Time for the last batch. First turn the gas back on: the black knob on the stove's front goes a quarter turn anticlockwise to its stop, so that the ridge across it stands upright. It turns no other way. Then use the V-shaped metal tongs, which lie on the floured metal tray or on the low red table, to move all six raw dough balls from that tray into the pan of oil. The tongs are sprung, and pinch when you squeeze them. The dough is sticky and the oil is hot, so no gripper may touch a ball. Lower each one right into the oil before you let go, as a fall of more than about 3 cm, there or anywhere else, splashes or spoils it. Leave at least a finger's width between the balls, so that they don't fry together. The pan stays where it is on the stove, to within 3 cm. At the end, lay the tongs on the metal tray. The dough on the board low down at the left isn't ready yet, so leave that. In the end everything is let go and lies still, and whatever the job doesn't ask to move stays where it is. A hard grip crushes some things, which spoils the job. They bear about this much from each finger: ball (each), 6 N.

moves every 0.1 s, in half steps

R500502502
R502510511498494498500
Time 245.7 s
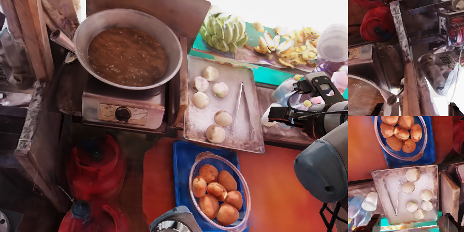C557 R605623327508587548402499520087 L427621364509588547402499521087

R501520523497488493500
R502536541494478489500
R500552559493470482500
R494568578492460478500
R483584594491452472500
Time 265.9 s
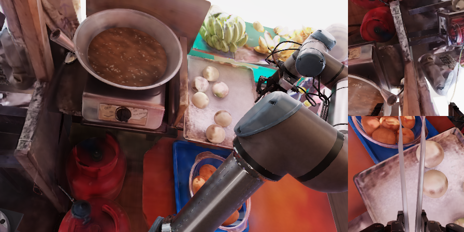C557 R638691388483597483416495555025 L427621364509588547402499521087

R500496498
hold
hold
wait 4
R502502498498506498500
R503504496498512498500
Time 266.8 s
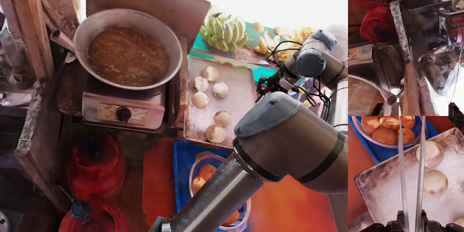C557 R638690388483597483417495555025 L427621364509588547402499521087

R506508493501520496500
R506510489501528494500
R511512484502538492500
R512514480502546492500
R513516476502556490500
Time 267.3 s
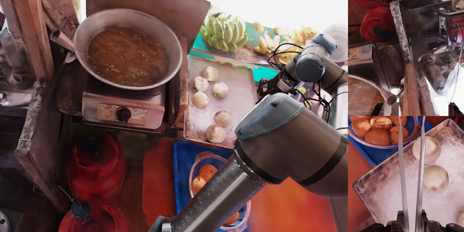C557 R639692386484598486427498568025 L427621364509588547402499521087

R514518472502564490500
R514520470504570491500
R513522466504576491500
R514524462504582491500
R513526458504586491500
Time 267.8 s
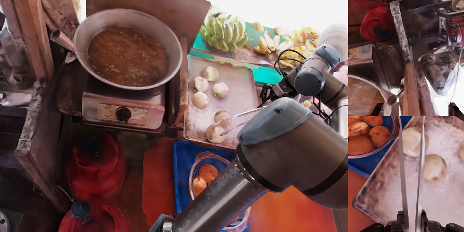C557 R641695382485599492452500588025 L427621364509588547402499521087

R511526455506592493500
R510526453506594493500
R506526448507598495500
R505528446507600497500
R501528445506602499500
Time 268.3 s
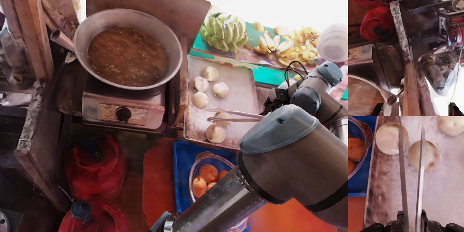C557 R643699375488599502499498600025 L427621364509588547402499521087

R499528443508604500500
R495526442508604502500
R494526442509604504500
R490524441509602504500
R488524440511600506500
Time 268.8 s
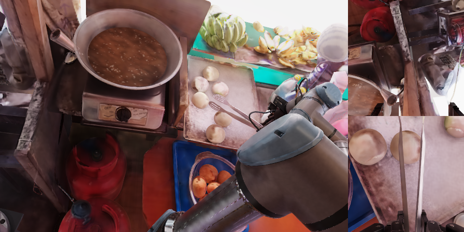C557 R642703365491599513555494583025 L427621364509588547402499521087

R485522442511598508500
R483522442513594509500
R483520443512590511500
R481520445512586511500
R480518449512582511500
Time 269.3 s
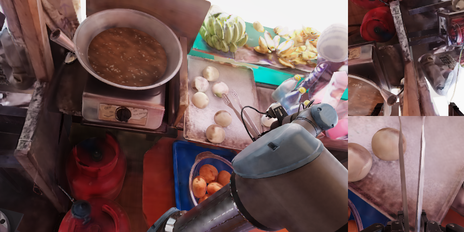C557 R640706358495598521586493551025 L427621364509588547402499521087

R479516453512576511500
R478514457512570511500
R480512459512564511500
R481510463510558510500
R482510468510550510500
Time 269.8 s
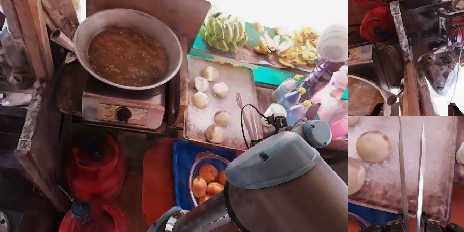C557 R637708350500596529599497513025 L427621364509588547402499521087

R485508474509542508500
R488506479507532507500
R491504486505524505500
R494502491504514503500
R497502495502508502500
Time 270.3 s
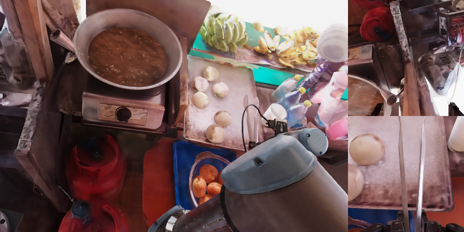C557 R635709347501595532600500496025 L427621364509588547402499521087

hold
hold
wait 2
R498504498498500500500
R498508498494500501500
R499518496490500500500
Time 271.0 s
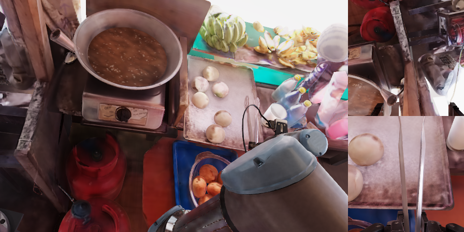C557 R635710347501595531600500495025 L427621364509588547402499521087

R497526495485500501500
R498524498488500500500
R498526498485500501500
R498526498485500501500
R500524498487500502500
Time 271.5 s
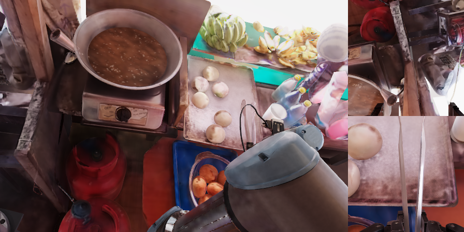C557 R635713346501597524600500494025 L427621364509588547402499521087

R500524498488500500500
R500522498488500500500
R500522498490498500500
R498518500492498500500
R498516500494498501500
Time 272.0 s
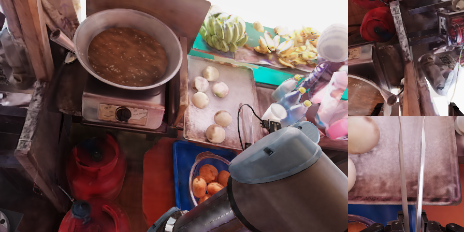C557 R635716346501598519600500494025 L427621364509588547402499521087

R500516500
R500514500
R500514500
R500512502
R500510502
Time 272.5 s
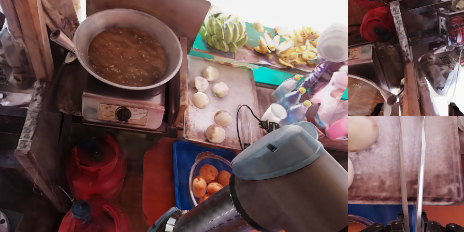C557 R635719346500598518600500495025 L427621364509588547402499521087

R500510502
R500510500
R500510500
R498508500
R498506500
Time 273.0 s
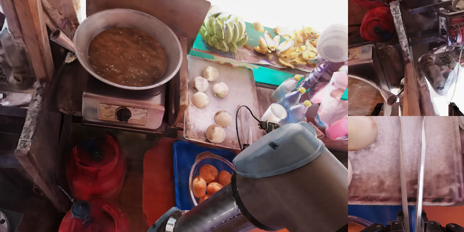C557 R635720346501598518600500495025 L427621364509588547402499521087

R498504500498500500526
R498502500498500500526
R498502500498500500526
R500500502500500500525
R500500502500500500510
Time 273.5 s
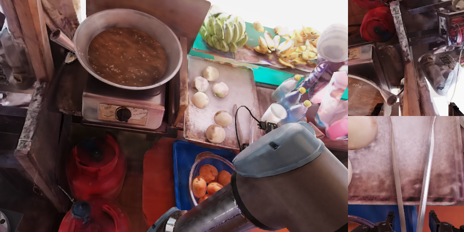C557 R635720346501599517600500495051 L427621364509588547402499521087

hold
R502500502508500500500
R502500502516500499500
R502502502533500500500
R502504502545500499500
R500502502539500500500
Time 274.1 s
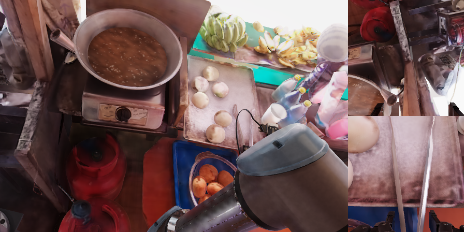C557 R635721346500597525600501495051 L427621364509588547402499521087

R500502502545500499500
R500500502549500500500
R500500500539500500500
R500502500545502499500
R500502502549502500500
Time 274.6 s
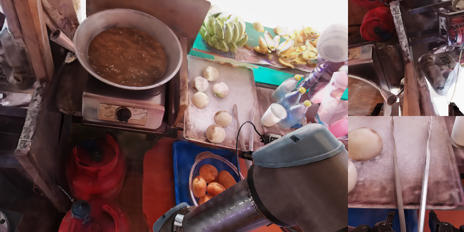C557 R635721347501587549600502495051 L427621364509588547402499521087

R500502500541502500500
R500500500537500499500
R500500500533500499500
R500500500525500499500
R500500500516500499500
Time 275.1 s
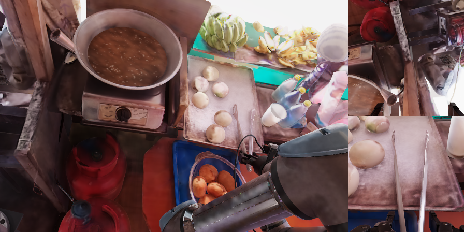C557 R635722347501577564600503495051 L427621364509588547402499521087

R500498498510500500500
hold
hold
hold
hold
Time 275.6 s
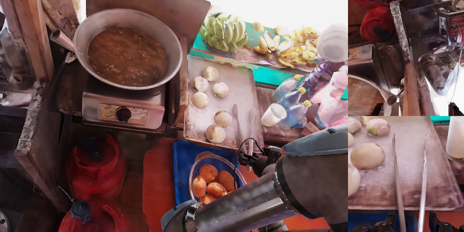C557 R635721347501574567600503495051 L427621364509588547402499521087

hold
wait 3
R500500502500502500500
R500498502502504498500
R500498502502504498474
R498500502502504500474
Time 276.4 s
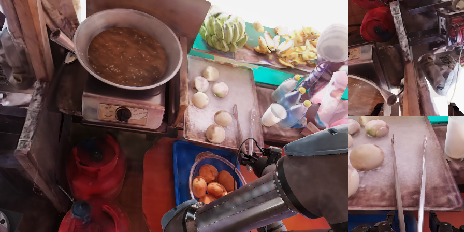C557 R635721347502574568600503494051 L427621364509588547402499521087

R498500502502502500474
hold
R498500500500500500490
hold
R498478500
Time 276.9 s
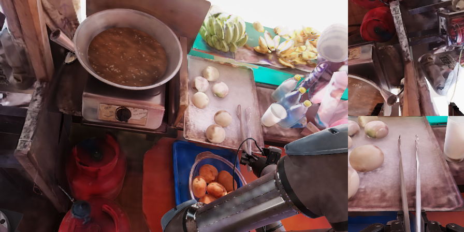C557 R635721347503573568600503493025 L427621364509588547402499521087

R500454500
R495410497498500500500
R491374494496500501500
R461364480482500500500
R430364463469500502500
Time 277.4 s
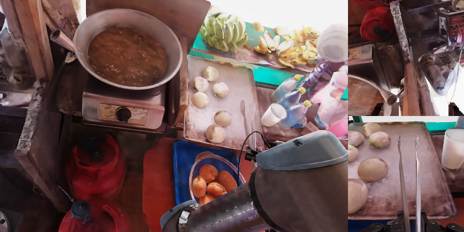C557 R633708346502575566600503493025 L427621364509588547402499521087

R399374447457502501500
R374382436449502502500
R397412444457502501500
R408428451463500501500
R421440455467500501500
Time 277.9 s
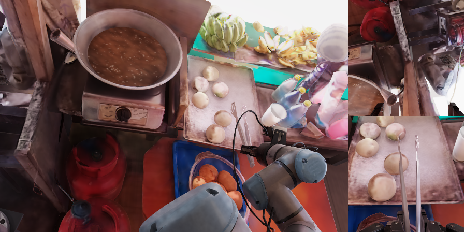C557 R618693339502588548600503491025 L427621364509588547402499521087

R443456468477500501500
R462470478484500501500
R478482487492500500500
R489488494
R496492497
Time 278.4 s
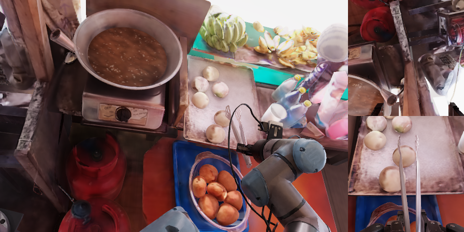C557 R612689336502591540600502490025 L427621364509588547402499521087

R498494498
R500496498
hold
hold
hold
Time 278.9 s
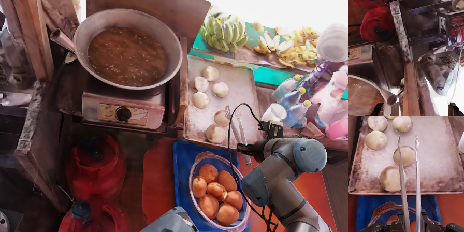C557 R612688335502592540600502491025 L427621364509588547402499521087

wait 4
R498498502496500501500
R488492500489502504500
R476482495476502507500
R462466488463504509500
R451450482453504509500
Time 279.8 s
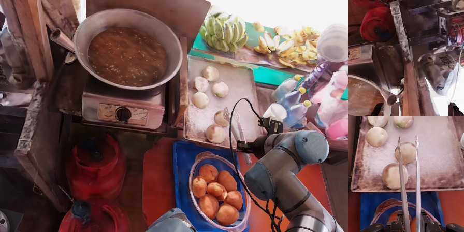C557 R610686335500595533599504489025 L427621364509588547402499521087

R440434474445504507500
R435420466440502502500
R437412461441502498500
R443416460448500496500
R456430467460500494500
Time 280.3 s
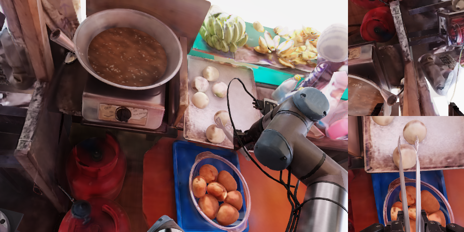C557 R601675330498600505599502487025 L427621364509588547402499521087

R470452476475498495500
R483470484484498497500
R489484492492500498500
R495492495
R496496497
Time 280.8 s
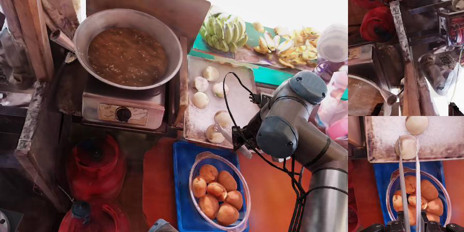C557 R599671328500600496599500487025 L427621364509588547402499521087

hold
hold
hold
hold
hold
R500504500500498500508
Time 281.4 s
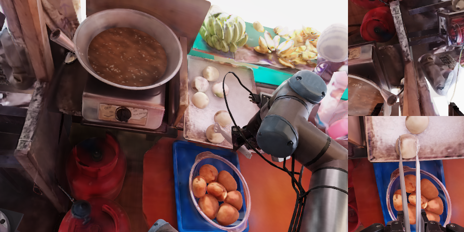C557 R598670328500600495599499487025 L427621364509588547402499521087

R500508500500498500508
R500518500500498500508
R500526498498498500508
R500534498
R500536498
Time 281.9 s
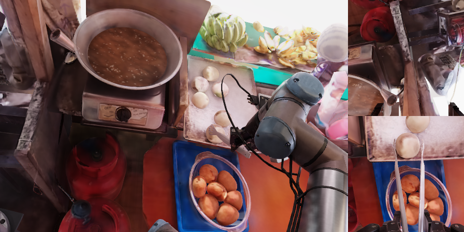C557 R598673328500600495599499488034 L427621364509588547402499521087

R500538498
R500540498
R500540500
R500540500
R500540500
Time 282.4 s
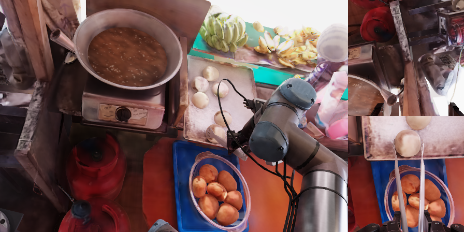C557 R598678328500600495599499488034 L427621364509588547402499521087

R498540500
R498534500
R498530500
R500522500
R500514498
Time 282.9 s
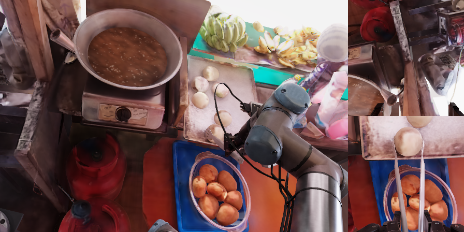C557 R598683328500600495599499488034 L427621364509588547402499521087

R500510498500500500494
R500506498500500500494
R500504500500500500494
hold
hold
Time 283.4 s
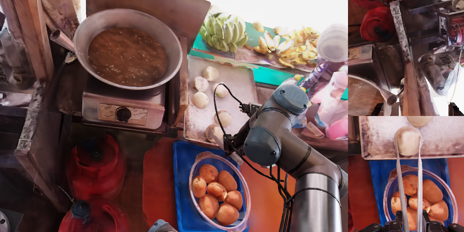C557 R598683328500600495599499488029 L427621364509588547402499521087

hold
R500478500
R500454500
R500406498
R500366500
R491342506
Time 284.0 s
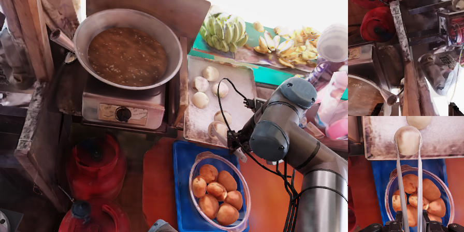C557 R598675328500600494599499488029 L427621364509588547402499521087

R481330514502498500500
R450342537502494500500
R423356558502488500500
R399372577502486500500
R415408564502488500500
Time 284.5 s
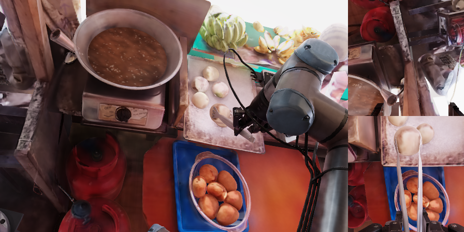C557 R592654333500600495600499491029 L427621364509588547402499521087

R406412571502486500500
R399414575502486500500
R387406585502484500500
R394414580502484500500
R404422572502486500500
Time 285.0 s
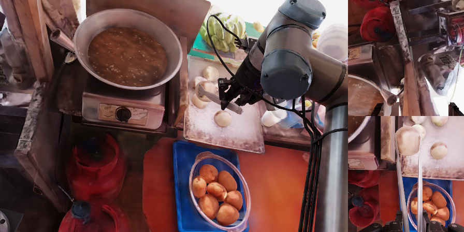C557 R576640346501600496600499499029 L427621364509588547402499521087

R431444549502490500500
R455464532500494500500
R474478517
R486488507
R493492503
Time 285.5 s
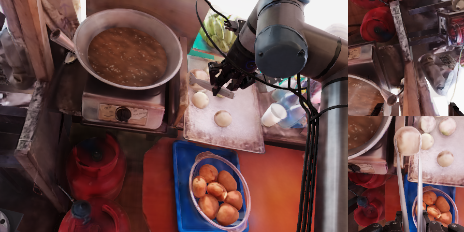C557 R569634351501600496600500503029 L427621364509588547402499521087

R496494501
R498496500
hold
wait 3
R496498511500498500500
R478494538500494500500
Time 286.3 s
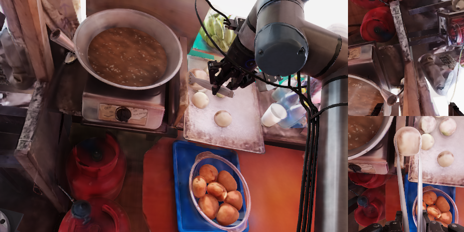C557 R569634351501600496600499503029 L427621364509588547402499521087

R449488581500488500500
R410488631500480500500
R365492673500474500500
R318504702500468498500
R345510662500474500500
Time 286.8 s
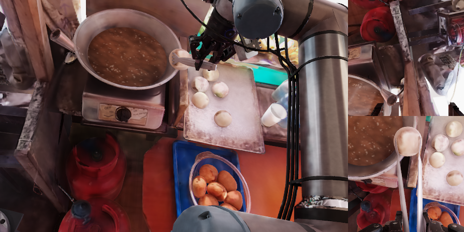C557 R557632368501600496599499512029 L427621364509588547402499521087

R312526664500472500500
R284542658500470500500
R322538621500476500500
R297552616500474500500
R292560599500476500500
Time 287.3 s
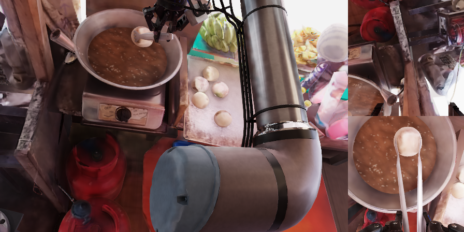C557 R526637393502600497596499527029 L427621364509588547402499521087

R295564585500476500500
R328558565500482500500
R379542541500488500500
R426528522500492500500
R461516510
